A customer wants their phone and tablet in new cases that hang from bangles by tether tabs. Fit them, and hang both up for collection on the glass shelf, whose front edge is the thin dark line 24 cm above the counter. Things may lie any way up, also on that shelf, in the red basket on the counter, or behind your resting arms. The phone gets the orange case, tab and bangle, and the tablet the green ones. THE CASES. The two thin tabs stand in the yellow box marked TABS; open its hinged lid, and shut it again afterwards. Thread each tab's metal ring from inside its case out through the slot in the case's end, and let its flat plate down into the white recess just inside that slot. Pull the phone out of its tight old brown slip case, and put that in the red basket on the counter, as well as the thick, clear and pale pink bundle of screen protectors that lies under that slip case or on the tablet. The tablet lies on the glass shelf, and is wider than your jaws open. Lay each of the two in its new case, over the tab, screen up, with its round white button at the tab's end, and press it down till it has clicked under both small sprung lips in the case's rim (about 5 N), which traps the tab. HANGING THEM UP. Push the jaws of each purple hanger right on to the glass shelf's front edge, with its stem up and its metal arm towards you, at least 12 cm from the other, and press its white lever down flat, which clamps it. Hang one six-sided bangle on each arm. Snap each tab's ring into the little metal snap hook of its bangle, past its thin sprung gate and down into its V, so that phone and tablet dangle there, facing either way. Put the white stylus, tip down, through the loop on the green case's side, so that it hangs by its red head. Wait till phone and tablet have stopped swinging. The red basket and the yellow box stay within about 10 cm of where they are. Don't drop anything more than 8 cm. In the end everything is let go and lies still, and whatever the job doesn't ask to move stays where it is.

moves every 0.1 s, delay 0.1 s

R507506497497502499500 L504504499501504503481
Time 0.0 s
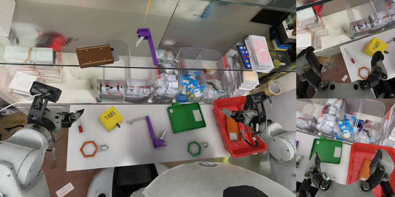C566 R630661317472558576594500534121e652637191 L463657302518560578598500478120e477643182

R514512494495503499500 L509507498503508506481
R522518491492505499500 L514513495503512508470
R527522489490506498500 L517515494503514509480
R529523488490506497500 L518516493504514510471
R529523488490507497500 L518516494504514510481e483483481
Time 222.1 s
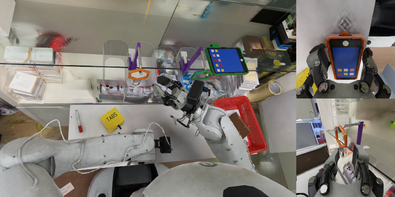C566 R534628319414483548549500587030e636654227 L541708268519598500507498400081e453628250

R483496507500500500495 L498478508499496488490
R483497508 L500479509499495484490
R486498506 L497481509498495483490
R489498505 L498481507497495483490
R494499503500500500495 L497481508498494483490
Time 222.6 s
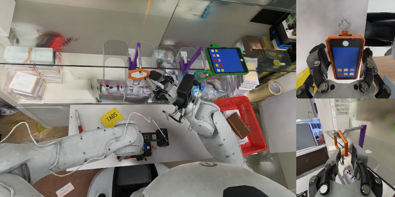C566 R527626322414483548549500587025e630655231 L541698271545589497513490401081e442622244

R497500501500500500495 L497481508498494483490
R499501500500500500489 L497483507498495483490
R499501500500499500491 L497484508499496483490
R500501501500499500490 L496485508500496483490
R500500501500500500494 L497486508502496483490
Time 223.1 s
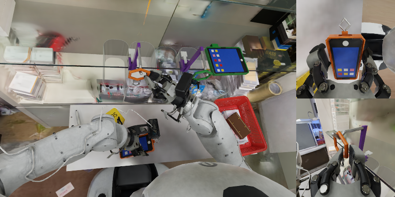C566 R526626323414483548548500588010e629655232 L541688275572569499516482403081e434616236

L496488507503497483490
L497488506503498483490
L496488508503497483490
L496488510503497483490e501507488
L494489515503497483490e504510491
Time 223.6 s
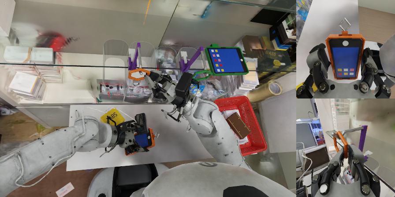C566 R526626323414483548548500588009e629655233 L540681279590542505514482403081e432615231

L494488520504496483490
L493488525505496483490
L493487527505496483490
L491488531506495484490
L490488533507494485490
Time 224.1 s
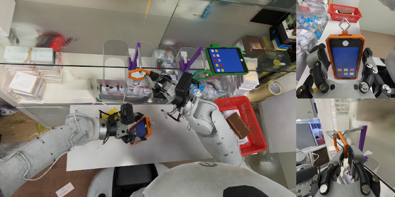C566 R526626323414483548548500587009e629655233 L537673291598511513515485402081e436621231

L490489534508494487490
L489489534509494488490
L492492525507495492490
L492492527507495493490
L491488530509495491490
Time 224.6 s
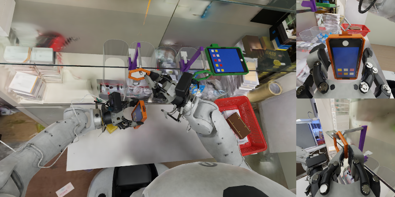C566 R526626323414483548548500587009e629655233 L533669305597490522521493403081e442627235

L493490526507495493490
L495490521504497495490
L496488519504498496490
L496488518504498497490
L498489514
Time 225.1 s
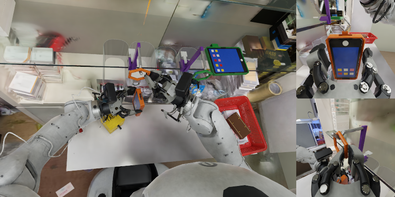C566 R526626323414483548548500587009e629655233 L530664316594478526527499404081e447630240

L499489511
L499488510
L500490508
L500493505
L500494505e497494506
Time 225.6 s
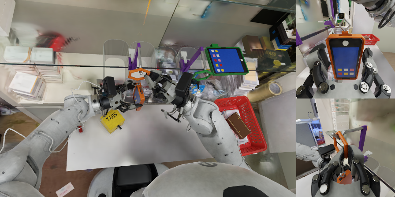C566 R526626323414483548548500587009e629655233 L530661319594478526527499404081e447629242

L500493505e497493507
L499493505
L499494504
L500494504
L500496503
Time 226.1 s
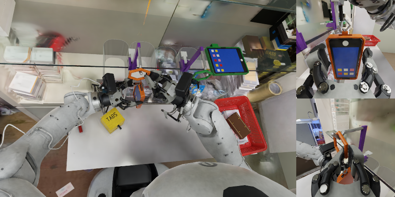C566 R526626323414483548548500587009e629655233 L530659321594478526527499404081e447628244

L500497502
L500497502
L500497501
L500498501
L500498501
L499498502
L499498501
L500498501
L500497501
L500497501
L500497501
L500498501
L500498501
L500498501
L500498501
L500498501
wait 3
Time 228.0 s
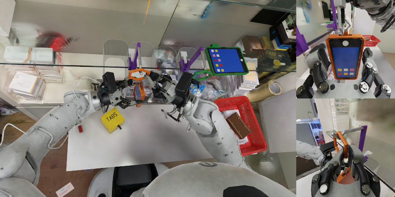C566 R526626323414483548548500587009e629655233 L530658322594478526527500404081e446627244

hold
L498499500
L496498499
L495498499
L495499499
L494499499
L493500498
L495500499
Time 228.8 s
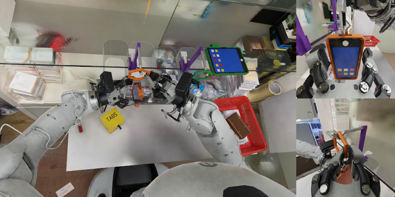C566 R526626323414483548548500587009e629655233 L527657321594477526527500404081e445626244

L497502499e496494503
L496504499e497494504
L495506498
L496505498
L495505499
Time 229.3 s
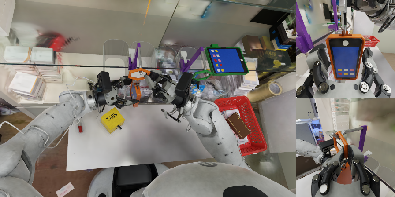C566 R526626323414483548548500587009e629655233 L525657321594477526527500404081e445625245

L495506499
L495507499
L497505498
L498505499
L498506498
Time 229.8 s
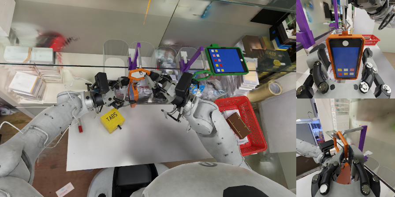C566 R526626323414483548548500587009e629655233 L523659321594477526527500404081e445625245

L498508498
L499508499e501498505
L501509499e502498505
L502508499
L501506499
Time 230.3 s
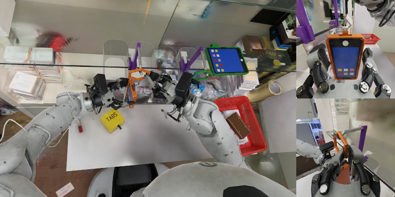C566 R526626323414483548548500587009e629655233 L523662321594477526527500404081e446625247

L501507499
L501508499
L501509499
L500500500500500500490
hold
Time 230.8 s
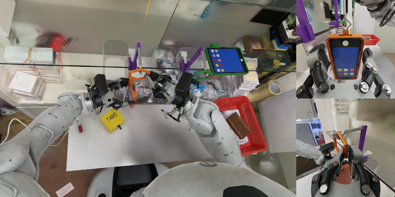C566 R526626323414483548548500587009e629655233 L523662321593476526527500404081e447626247

hold
hold
hold
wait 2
R500500500500500500510
R500500500500500500510
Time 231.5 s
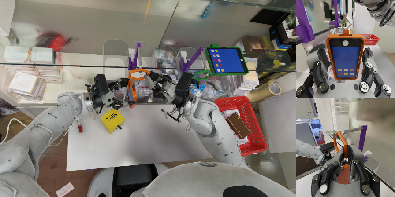C566 R526626323414483548548500587010e629655233 L523662321593476526527500404081e447626247

R500500500500500500507
hold
hold
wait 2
R502500499500500500509 L500501500500500500514
R503501498500500500509 L500501500500500500505
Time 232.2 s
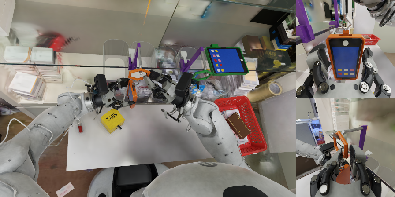C566 R527626323414483548548500587020e630655231 L523662321593476526527500404082e447626247

R512503494500500500506 L500501500500500500523
R519504490 L500500500500500500517
R527506487499501501500 L495502498498498504512
R531507485498501502500 L489503496497497508500
R534509486496503505510 L482503494496495511500
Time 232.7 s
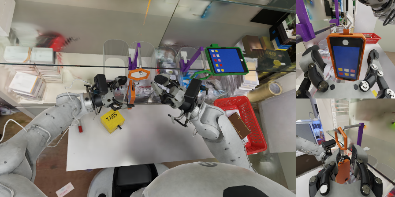C566 R536628318414482549549502587026e636653224 L521663321594482529529499404104e443623245

R535508489494506507510 L480503493495494513500
R524508492494505505506e506495470 L485501493496496510500
R525507492494505507508e503494468 L488501493498499509487
R531506492492507510507 L487504493498501511487
R527508493493506508505 L487503496499500509491
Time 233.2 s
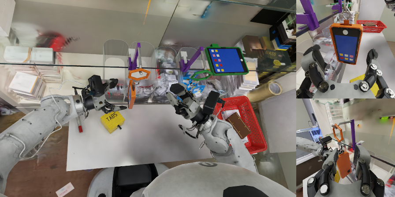C566 R552631313423475559556518581041e642650209 L512666318594504535535501406093e434615238

R527508494493507508500 L489503496501504509481
R533508495491509511500 L490506493503509512482
R523507496493506508500 L491503497503506509489
R523507499493506508500 L491504497503507508481
R529506502492509512500 L491508493503511512482
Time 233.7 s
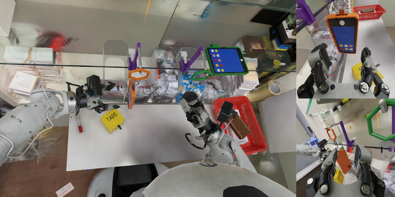C566 R564633311435471570560537571042e642645196 L508668315595518524523510403068e431610238

R533510503490511513500 L488508495504512514472
R533512505489511513500 L488506495505513513481
R534511509490509512500 L487508495504512513485
R535510512491508511500 L489507495504511512494
R526507510494506508500 L493505497503507508500
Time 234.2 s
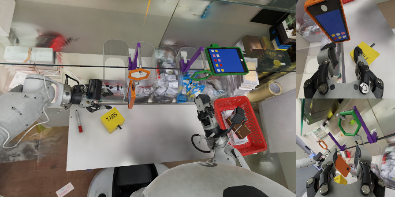C566 R582637314456470584559561553042e640642188 L501673312592540506497521402037e431606242

R524506512494505507500 L493505497502506507500e499489508
R529506516492505509500 L491508494502508509500e499487508
R533507518492505509500 L488508494503508511500
R532506518493505508500 L488508494503507511500
R532506519493505508500e497504504 L489508493502508510500
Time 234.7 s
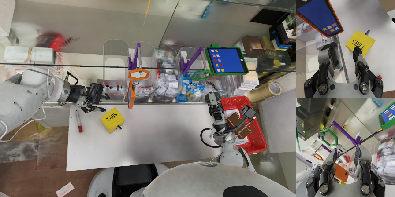C566 R596640320468475591551577539042e639642188 L497677309584554497481524405037e431602245

R532505520493505508500e497504505 L489508494502508510500
R520503512496503505500 L494504497501504506500
R520503511496503505500 L495504496502505506500
R527506515493504509500 L490508493503507509500e499488505
R530505517493505509500 L489508494503508509500e499487506
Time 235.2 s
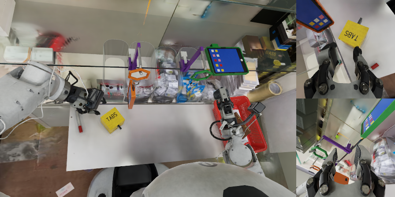C566 R610643327477481596541587527042e639643190 L492680306575566490467524409037e430599246

R530505516494505509500 L488509492503509511500
R532506516493505511500 L488510491504510512500
R525505512494504508500 L492506493503507508500
R524505512494505509500 L491507493503507509500
R529507514492505512500 L487510491504510512500
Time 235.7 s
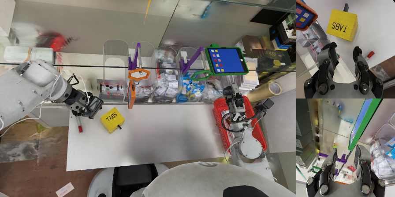C566 R624647334488490599526596513042e639645193 L486685303560579485450522417037e430595247

R524505511495504509500 L491507493503508508500
R525504511495505508500 L492507494503507508500
R529508514492505512500 L490510492505510511500e499489502
R524504511495504509500 L493507493504508508500e499489503
R521502509496504507500 L493508492504509509500
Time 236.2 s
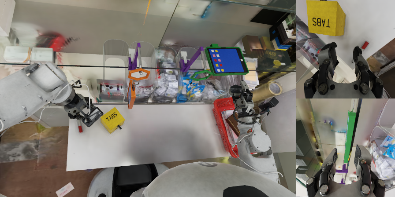C566 R637650339497499600508600501042e639647196 L482689299544588483434519427037e429592247

R521505510494504508500 L490512490506511511500
R515502507497503505500 L492513487507513512500
R505499503 L492513488508513512500
L493512488507513512500
L493512488506512511500
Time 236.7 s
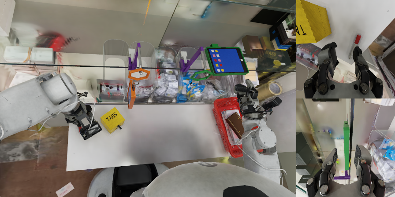C566 R642651341501504600500600496042e638648199 L476696295521597489417512446037e429590246

L496507492504507506500
L496506493503506505500
L494507494504507507500e500495502
L497507492504506506500e501495503
L498505495503505505500
